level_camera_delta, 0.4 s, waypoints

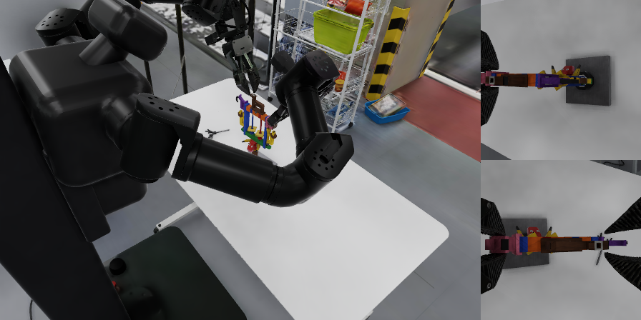R 117 672 886, -33 86 38, 74 0 67, 18. L 43 607 967, 32 87 -38, 73 3 69, 21. Camera 924, 1 69 73, 100 -1 0

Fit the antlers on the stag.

R500500500500500500482 L406531544504448511510
